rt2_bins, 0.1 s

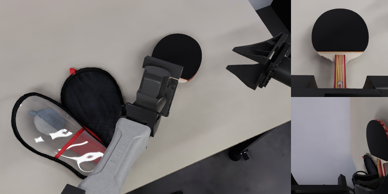R 406 -280 210, 82 56 -11, -20 10 -97, 59. L 429 -108 43, 52 -47 -71, -65 -76 3, 26. Camera 137 37 841, 37 -13 -92, -33 -94 0

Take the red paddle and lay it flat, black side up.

0 128 128 128 128 128 128 49 128 128 128 128 128 128 255
